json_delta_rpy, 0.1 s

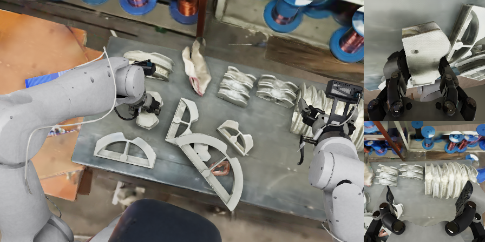R 561 -252 385, 79 10 -60, 12 -99 0, 121. L 426 198 194, 3 -18 -98, 17 -97 19, 54. Camera 200 -4 1213, 22 9 -97, 37 -93 0

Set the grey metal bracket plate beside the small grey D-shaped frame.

{"left": {"position": {"x": 1.0, "y": 3.5, "z": -10.4}, "rotation": {"roll": 0.1, "pitch": 0.0, "yaw": 0.0}, "grip": 0.11}}
